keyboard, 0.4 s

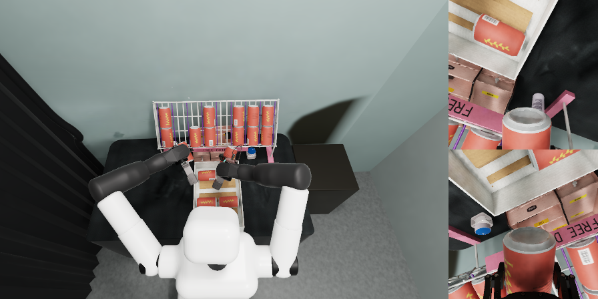R 24 1070 630, 1 74 67, -91 -27 31, 63. L -214 1065 660, -8 84 54, -91 16 -39, 63. Camera 1324, 0 84 54, 100 0 0

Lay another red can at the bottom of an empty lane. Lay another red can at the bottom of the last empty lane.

R> a12 r39 w57 i6 q11 l11 x13 L> a18 r38 w36 i11 e11 j8 x12
